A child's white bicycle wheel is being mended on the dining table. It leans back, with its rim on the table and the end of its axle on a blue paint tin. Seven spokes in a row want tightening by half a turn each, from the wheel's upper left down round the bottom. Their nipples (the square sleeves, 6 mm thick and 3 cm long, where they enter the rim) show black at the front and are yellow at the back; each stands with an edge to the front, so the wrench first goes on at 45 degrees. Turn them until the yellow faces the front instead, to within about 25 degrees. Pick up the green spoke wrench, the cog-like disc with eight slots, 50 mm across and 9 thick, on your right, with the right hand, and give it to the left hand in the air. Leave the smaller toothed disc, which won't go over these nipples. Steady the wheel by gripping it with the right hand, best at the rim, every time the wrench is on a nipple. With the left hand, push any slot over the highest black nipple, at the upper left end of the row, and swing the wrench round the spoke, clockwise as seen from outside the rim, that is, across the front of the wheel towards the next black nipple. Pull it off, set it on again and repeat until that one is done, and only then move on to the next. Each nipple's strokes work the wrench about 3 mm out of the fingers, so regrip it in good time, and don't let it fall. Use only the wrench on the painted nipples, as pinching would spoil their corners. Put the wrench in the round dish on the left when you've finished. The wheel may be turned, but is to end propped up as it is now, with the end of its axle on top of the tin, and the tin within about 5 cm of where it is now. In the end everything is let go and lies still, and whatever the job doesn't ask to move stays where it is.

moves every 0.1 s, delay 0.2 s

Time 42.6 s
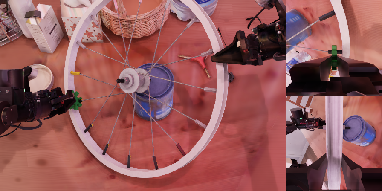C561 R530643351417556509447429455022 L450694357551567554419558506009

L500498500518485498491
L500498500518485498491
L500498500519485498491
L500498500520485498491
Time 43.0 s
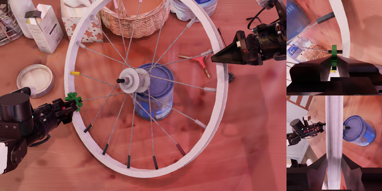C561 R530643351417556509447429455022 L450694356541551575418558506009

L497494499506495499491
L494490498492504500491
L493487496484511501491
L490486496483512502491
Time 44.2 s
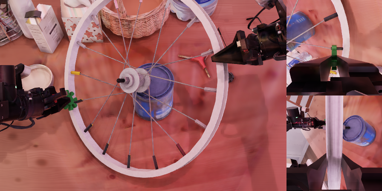C561 R530643351417556510447428455022 L448689355554571545419559505009

L502503496482514502491
L502504496481514502491
L501503495488509501491
L501501493494504500491
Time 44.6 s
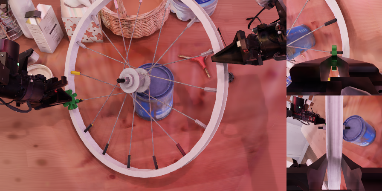C561 R530643351417556510447428455022 L449690356558579518419558505009

L500499496
hold
hold
L500499501
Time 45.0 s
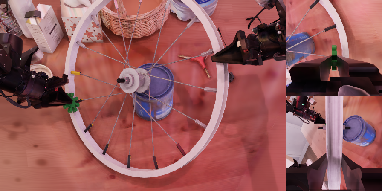C561 R530643351417556510447428455022 L449691354559581508419558505009

L500499501
L503502503
L506506505
L506508504506495500491
L505507503512491499491
L503503502516487499491
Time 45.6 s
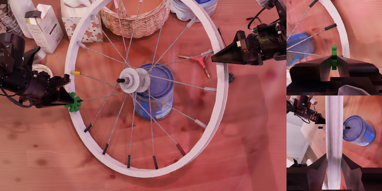C561 R530643351417556510447428455022 L450692355559580510419559505009

L501501502518486499491
L501501502518485500491
L501501502518485500491
L501500502518485499491
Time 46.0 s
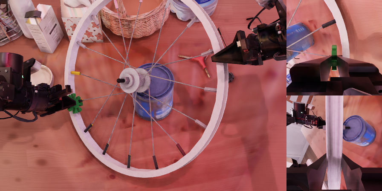C561 R530643351417556509447428455022 L450694355557575534419559506009

L501501502519485499491
L501501502519485499491
L501500502519485499491
L501500502519485499491
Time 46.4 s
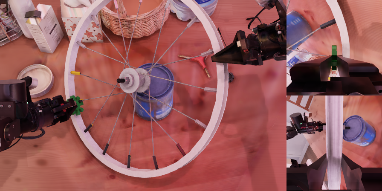C561 R530643351417556509447428455022 L451695354550563559419558506009

L501500502519484499491
L500500503519484498491
L500500502519485498491
L498497498506495499491
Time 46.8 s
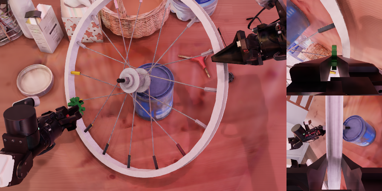C561 R530643351417556510447428455022 L452696354538547580418558505009

L496494494492504500491
L496493487484511500491
L493493485483512502491
L490491492482512503491
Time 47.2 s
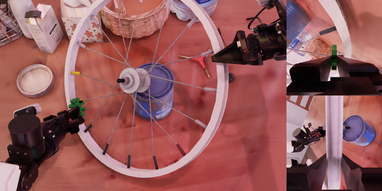C561 R530643351417556509447429455022 L452695353537544582419559505009

L490490499481513502491
L490490507481513502491
L492493509482512502491
L496498504488508502491
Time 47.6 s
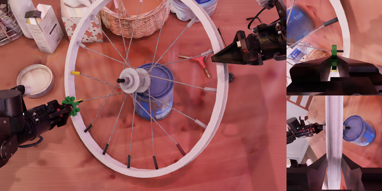C561 R530643351417556509447429455022 L449690352548561563419559505009

L498501504488508502491
L499501508488509502491
L498500509489508502491
L499501502493505501491
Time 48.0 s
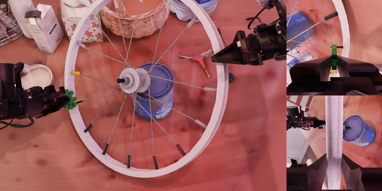C561 R530643351417556509447429455022 L448688356554571545419559505009

L500502501493505501491
L501502505492506501491
L501503506490507501491
L501503502491506501491
